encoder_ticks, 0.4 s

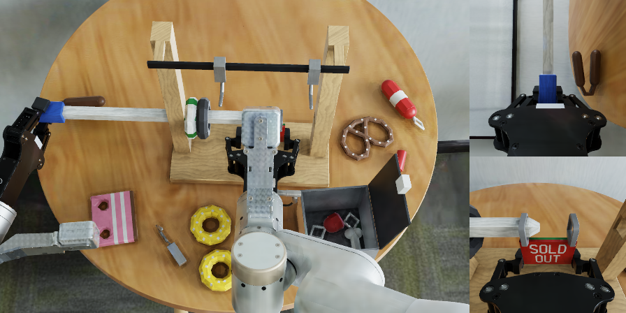R joints 53 6 -93 -62 79 -11 -58, 594 -8 47, 90 -3 -43, -3 -100 0, 58. L joints -54 43 108 -55 3 0 50, 605 288 93, 96 -29 0, 0 -1 -100, 22. Camera 150 3 877, 45 3 -89, 2 -100 -2
2653,2120,994,1346,2948,1926,1392,58,1437,2533,3273,1426,2086,2049,2622,22

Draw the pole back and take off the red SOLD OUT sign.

2653,2120,994,1346,2948,1926,1392,47,1441,2541,3275,1464,2088,2010,2632,16
